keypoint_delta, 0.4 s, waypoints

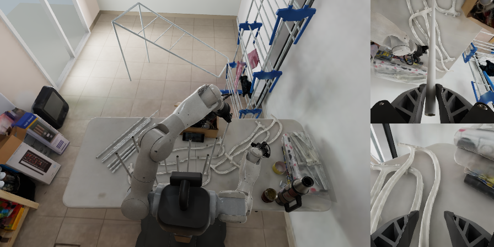R 590 1304 679, 59 55 59, 70 0 -71, 36. L 253 859 630, 56 81 19, -33 0 95, 12. Camera 1379, 1 83 56, 100 -1 0

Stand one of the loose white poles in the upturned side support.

R500500500497500503503500497 L500502502504500489496500511
